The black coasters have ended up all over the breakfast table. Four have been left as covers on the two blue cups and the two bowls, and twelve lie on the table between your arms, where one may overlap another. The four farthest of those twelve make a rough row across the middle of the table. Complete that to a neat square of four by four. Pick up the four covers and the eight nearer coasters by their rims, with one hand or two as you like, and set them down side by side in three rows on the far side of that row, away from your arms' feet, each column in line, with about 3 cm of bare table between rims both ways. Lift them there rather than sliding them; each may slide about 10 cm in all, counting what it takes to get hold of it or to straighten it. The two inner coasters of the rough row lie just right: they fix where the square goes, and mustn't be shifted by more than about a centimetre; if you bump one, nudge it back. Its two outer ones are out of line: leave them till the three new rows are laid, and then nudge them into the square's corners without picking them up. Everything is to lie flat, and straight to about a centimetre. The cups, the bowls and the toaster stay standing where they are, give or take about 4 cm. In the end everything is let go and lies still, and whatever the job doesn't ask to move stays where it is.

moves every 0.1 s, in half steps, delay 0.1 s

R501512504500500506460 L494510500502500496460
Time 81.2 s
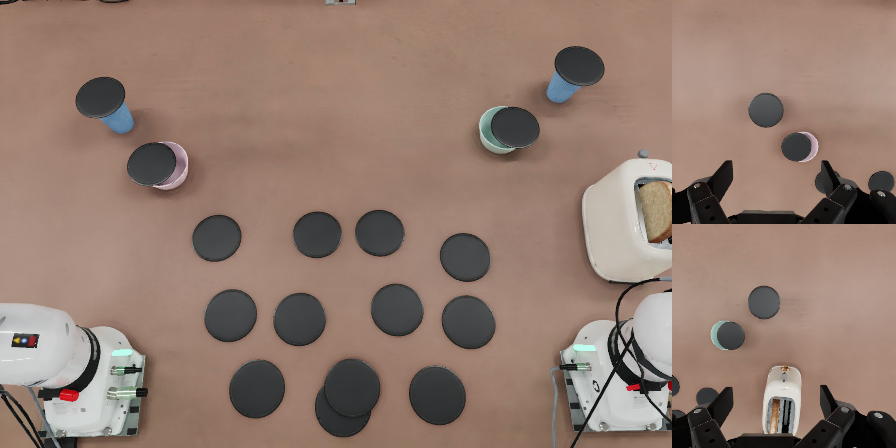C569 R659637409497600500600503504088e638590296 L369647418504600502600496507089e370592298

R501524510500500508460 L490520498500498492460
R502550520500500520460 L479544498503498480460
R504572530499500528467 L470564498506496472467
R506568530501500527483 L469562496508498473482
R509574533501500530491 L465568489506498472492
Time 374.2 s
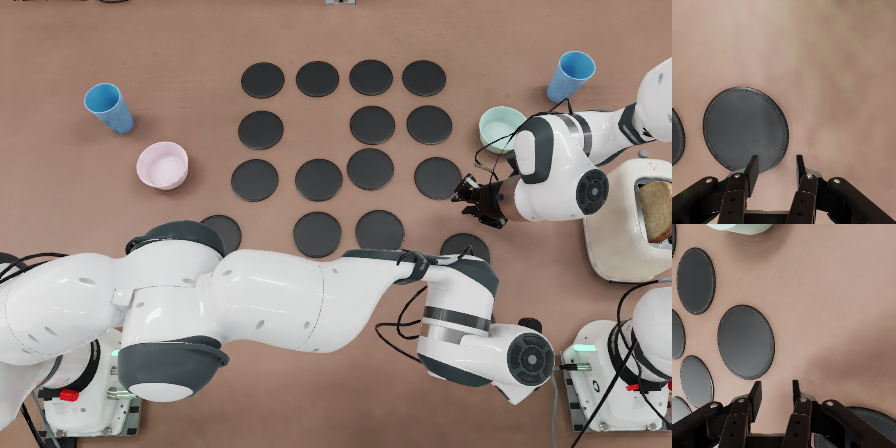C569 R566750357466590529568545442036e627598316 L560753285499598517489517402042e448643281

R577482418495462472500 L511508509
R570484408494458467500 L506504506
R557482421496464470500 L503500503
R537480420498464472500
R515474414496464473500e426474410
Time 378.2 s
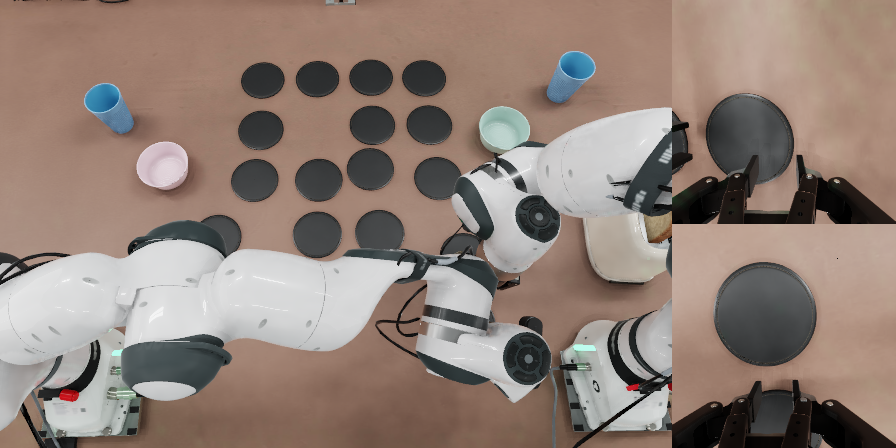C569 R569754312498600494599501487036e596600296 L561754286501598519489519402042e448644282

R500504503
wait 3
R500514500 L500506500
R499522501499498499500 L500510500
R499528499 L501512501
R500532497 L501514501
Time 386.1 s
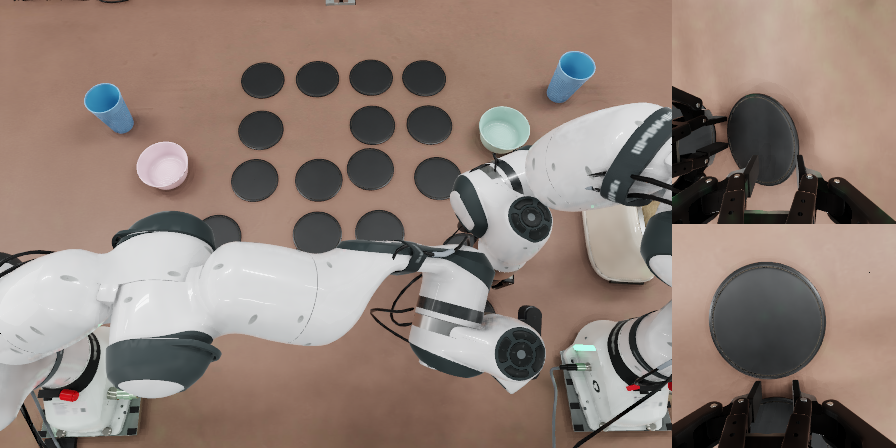C569 R568759314498600494599501488036e593603300 L561749292505597523491524403042e446638282

R504508490 L498516504
R504508490 L498516504
R504508490 L498514504
R504508490 L498514504
R504508490 L498514504
R504508490 L498514504
R504508490 L500508508500500492500
R504508490 L500502514502500482500
R504508490 L498500518504498472500
R504508490 L497496525506496466500
R504508490 L494496528504498463500
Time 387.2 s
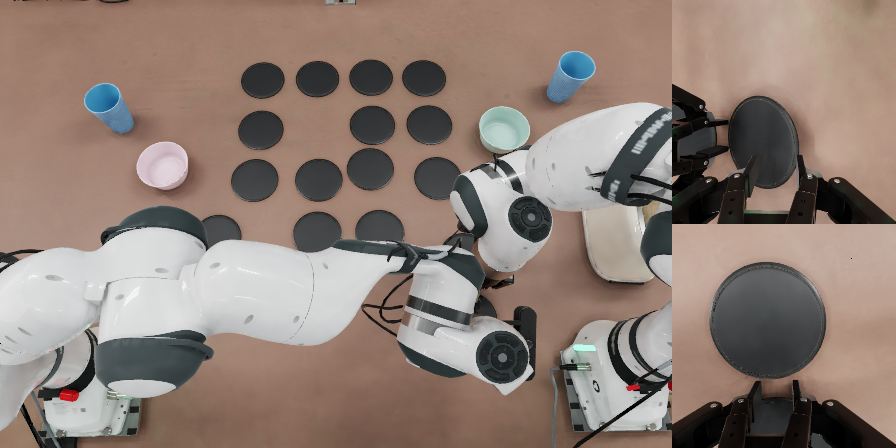C569 R568759314498600494599502488036e593603300 L562749291517595525494526404042e444633282

R504508490 L494498531502500462500
R503508489 L495502532502510465500
R503508489 L496504534504520466500
R505508487 L499504534508530473500
R505508487 L503506535509536478500
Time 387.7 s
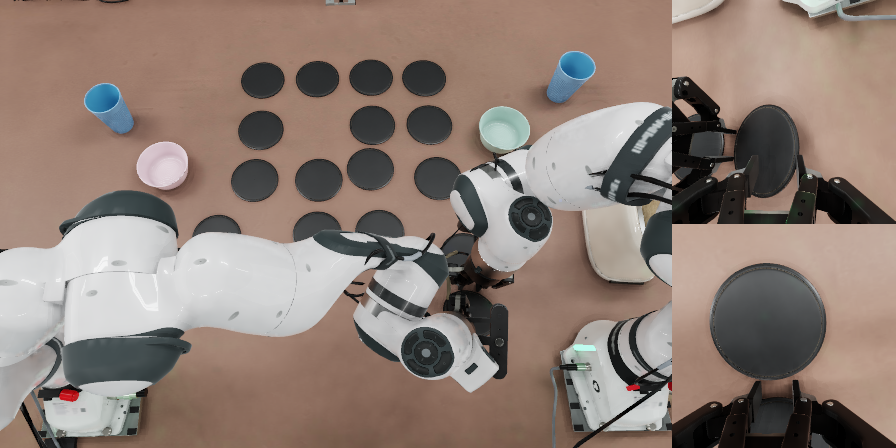C569 R568759314498600494599502488036e593603301 L562747292544587521491528404042e439625282

R505508487 L506504536520536484500
R505508487 L508502534529532487500
R505508485 L508502531540520490500
R506508483 L511500526547510491500
R508508482 L520500506544502494500
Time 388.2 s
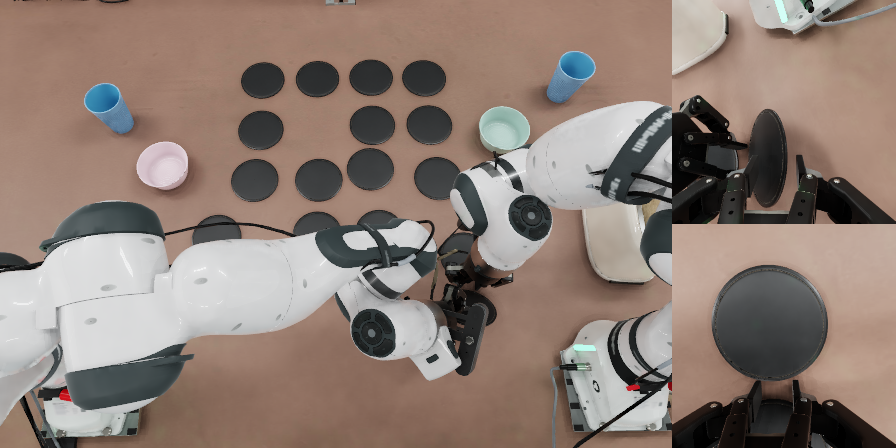C569 R568759315497600495599502488036e593603301 L559745301556579525477544413042e439624275

R508508482 L530504468537502495500
R508508482 L532514453534502498500
R508508482 L529520461533498499500
R508508482 L528516468538492500500
R508508482 L528510468544488500500
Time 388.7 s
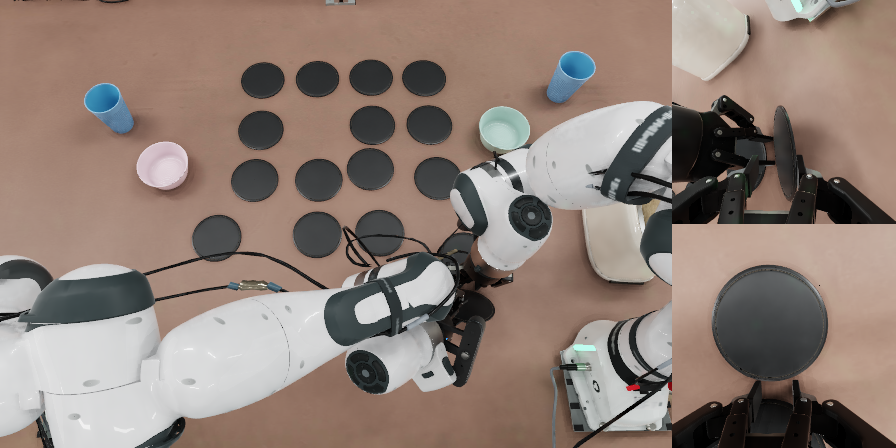C569 R568759315497600495599502488036e593603301 L559742301556571543481561423042e438625259

R508508482 L529508464542486501500
R508508482 L529508458537486501500
R508508482 L529514455531486501500
R508508482 L529520458527488502500
R508508482 L528526460520494503460
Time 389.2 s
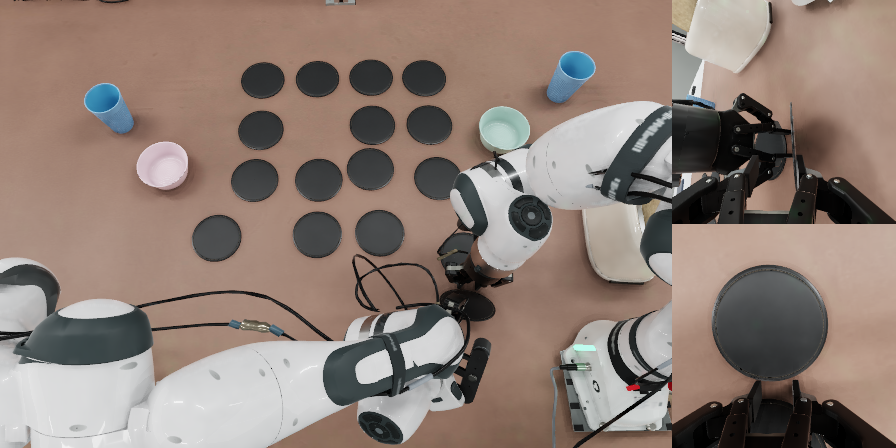C569 R568759315497600495599502488036e593603301 L559739302550559564489577437042e437627251

R508508482 L528530460513498505460
R508508482 L526530461507502504460
R508508482 L525528460504502504474
R508508482 L525528460503502506489
R508508479e490504493 L525524465504502504491
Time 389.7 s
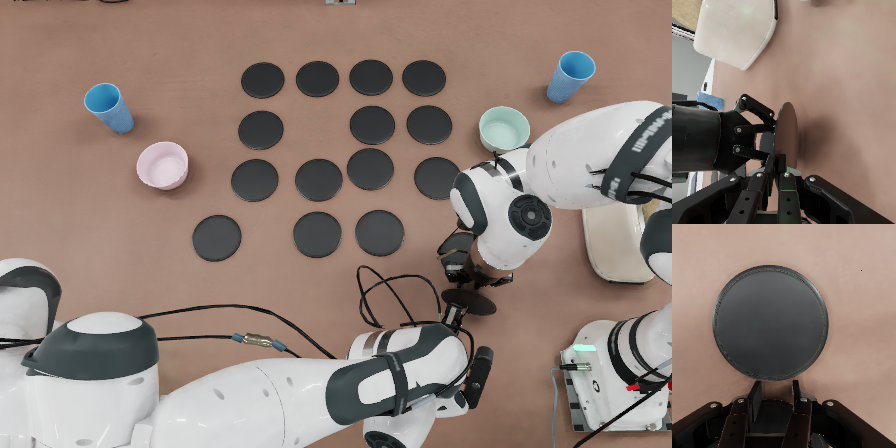C569 R567759315497600495599502488036e593603301 L559740300549557566490579439007e438629249

R508508479e490504493 L525518474506502503492
R508508479 L523510484504502502494
R508508479 L520502492503502500495
R508508479 L513496496501502499495
R508508479 L506494497499502499495
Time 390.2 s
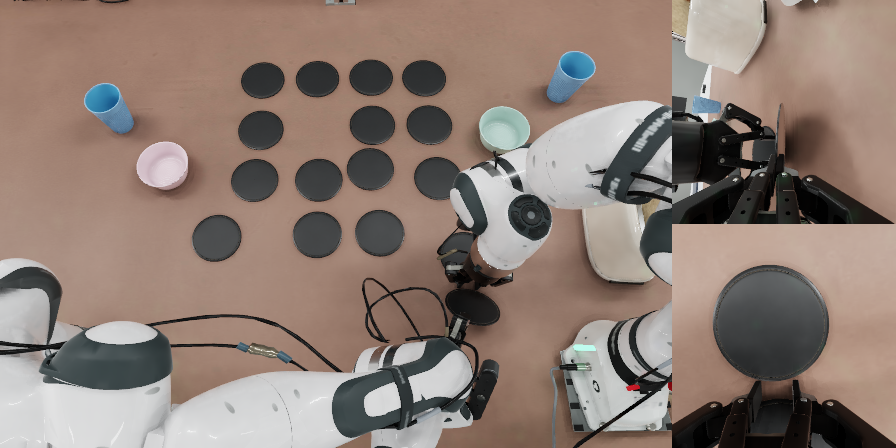C569 R567759315497600495599502488036e593603301 L562743297548556567488580442005e439633247

R508508479 L501494499
R508508479 L500492500
R508508479 L500492500
R508508479 L500492500
R508508479 L500492500
R508508479 L500494500
R508508479 L500494500
R508508479 L499494499
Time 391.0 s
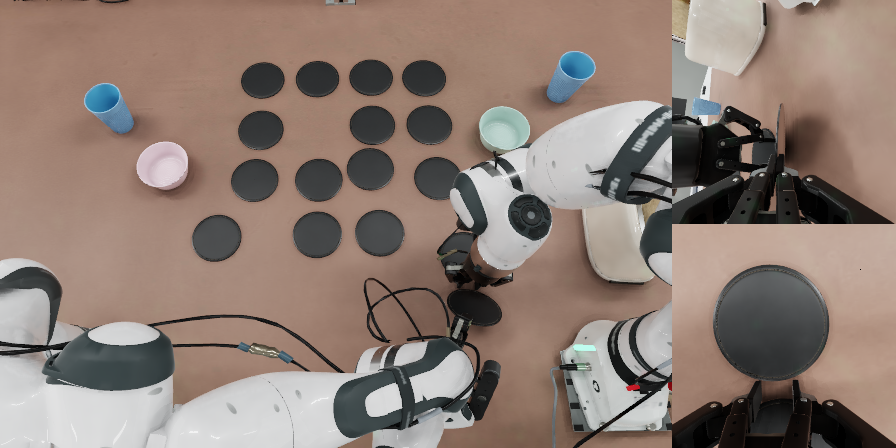C569 R567759315497600495599502488036e593603301 L563743297549556567488580441005e439633247

R508508479 L497494500
R508508479 L497494500
R508508479 L496496498
R508508479 L494498500
R508508479 L493502501
